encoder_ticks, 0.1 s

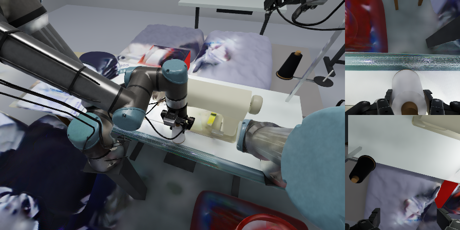R joints 76 -127 112 -103 -83 -12, 369 -286 430, 49 1 -87, -1 100 0, 88. L joints -3 -105 142 -127 -90 282, 117 56 80, 0 0 -100, 26 97 0, 52. Camera -269 11 664, 62 10 -78, 10 -99 -5
2918,608,3319,870,1106,1907,88,2015,859,3661,598,1023,5262,52

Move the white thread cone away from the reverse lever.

2918,608,3319,870,1106,1907,88,2015,861,3664,595,1023,5262,11
